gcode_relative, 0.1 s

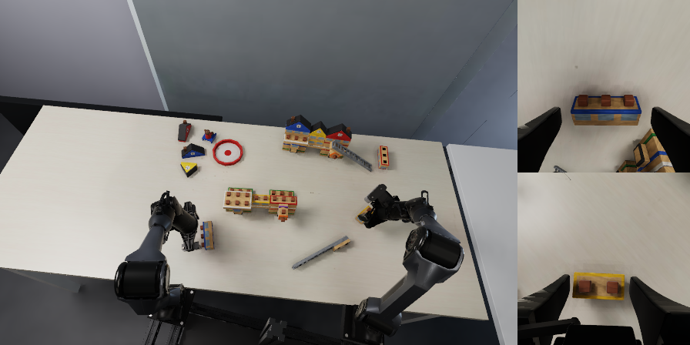R 368 -333 51, 35 37 -86, 71 -70 -1, 69. L 214 265 64, 7 -25 -97, 97 26 0, 97. Camera -120 43 1056, 51 3 -86, 10 -99 3

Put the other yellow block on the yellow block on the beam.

T1 G91 G1 X-0.5 Y0.4 Z-0.4 A0.0 B0.0 C0.0 S68.6
T2 G91 G1 X0.0 Y0.0 Z0.0 A0.0 B0.0 C0.0 S97.0
